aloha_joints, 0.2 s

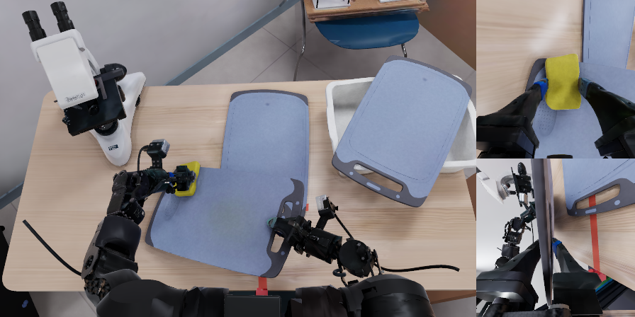R joints -21 11 0 97 78 5 -53, 212 -28 141, 46 79 -41, -15 -38 -91, 7. L joints -31 -30 32 42 -62 -20 43, 366 193 51, 40 -42 -82, -13 -91 40, 51. Camera -3 1 994, 40 5 -91, -1 -100 -6
[-0.536, -0.530, 0.559, 0.738, -1.081, -0.354, 0.745, 0.55, -0.375, 0.195, -0.005, 1.699, 1.364, 0.095, -0.920, 0.08]

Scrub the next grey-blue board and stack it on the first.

[-0.459, -0.544, 0.565, 0.914, -1.080, -0.285, 0.752, 0.11, -0.372, 0.197, -0.004, 1.699, 1.360, 0.095, -0.920, 0.00]
